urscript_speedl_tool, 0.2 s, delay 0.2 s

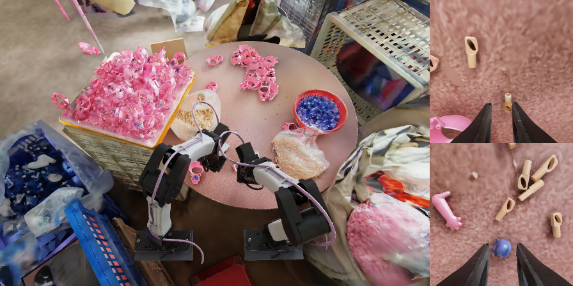R 114 953 346, 1 97 25, 100 2 -8, 26. L -34 953 390, 1 100 1, 86 0 -51, 20. Camera 975, -2 88 47, 100 2 0

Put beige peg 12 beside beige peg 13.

speedl(in_tool([0.035, 0.027, -0.134, 0.00, -0.01, -0.01]), a=5) # right
rq_move(179) # right
speedl(in_tool([0.005, -0.016, -0.100, 0.00, -0.04, 0.23]), a=5) # left
rq_move(195) # left
